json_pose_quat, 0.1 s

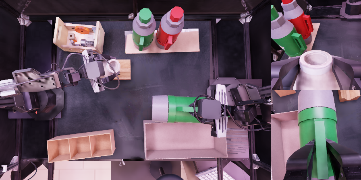R -44 -192 302, -1 57 -82, 100 -5 -5, 15. L 125 76 238, 31 -81 -49, -95 -25 -19, 48. Camera -13 -3 857, 7 0 -100, -2 -100 0
{"right": {"position": [-0.044, -0.192, 0.302], "rotation": [0.222, -0.697, -0.651, -0.200], "gripper": 0.015}, "left": {"position": [0.125, 0.076, 0.238], "rotation": [0.239, 0.655, -0.562, 0.445], "gripper": 0.048}}

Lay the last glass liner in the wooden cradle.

{"right": {"position": [-0.038, -0.186, 0.308], "rotation": [0.235, -0.689, -0.651, -0.217], "gripper": 0.000}, "left": {"position": [0.136, 0.068, 0.251], "rotation": [0.232, 0.657, -0.558, 0.451], "gripper": 0.003}}
